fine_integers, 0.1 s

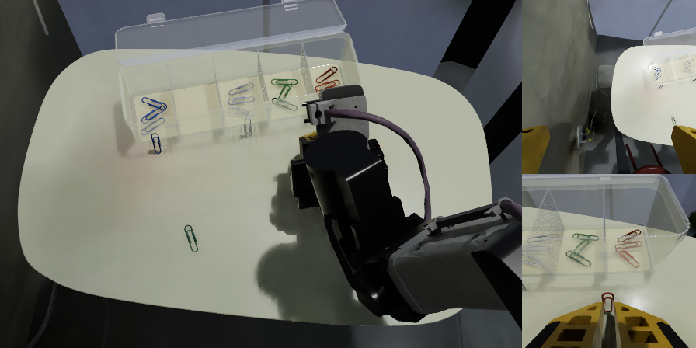R 326 -73 27, 82 13 -55, 18 -98 3, 7. L 268 277 319, 48 1 -88, 1 -100 0, 94. Camera 11 9 704, 37 -1 -93, 2 -100 2
32619,-7310,2741,-27040,-2609,-14522,711,26810,27685,31923,-30365,-194,-7746,9400

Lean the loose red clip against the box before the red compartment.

33430,-6809,3902,-26605,-2737,-14939,404,26819,27678,31946,-30364,-194,-7764,9400
